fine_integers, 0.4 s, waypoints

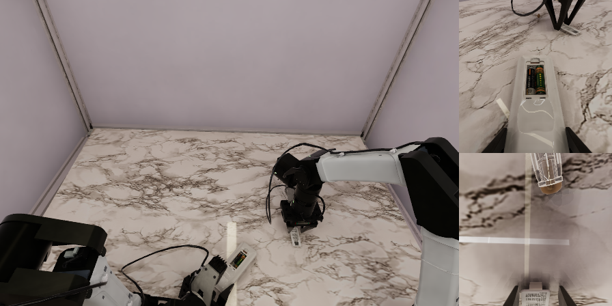R 280 -198 14, -2 -1 -100, 4 -100 1, 35. L 130 9 14, 71 -59 -38, -64 -77 0, 51. Camera -148 15 663, 76 -2 -65, 0 -100 4
27979,-19761,1367,31283,643,-381,3512,12984,868,1437,21986,-7911,14755,5085

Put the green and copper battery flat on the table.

27626,-18795,5943,31477,2316,-320,3620,12787,1654,589,22239,-8393,14675,2844
